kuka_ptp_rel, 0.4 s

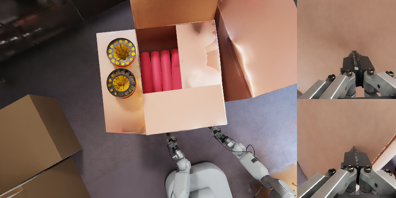R joints -50 63 -19 40 14 38 -4, 508 -180 406, 79 49 -37, 60 -74 31, 0. L joints 53 -83 15 -46 -57 -39 -21, 540 158 413, 91 17 -38, 32 -86 39, 0. Camera 723 268 1794, 8 -2 -100, -24 -97 0

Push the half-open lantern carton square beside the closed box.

R: PTP_REL {A1 0.05, A2 0.02, A3 0.04, A4 -0.08, A5 0.01, A6 0.01, A7 -0.07}
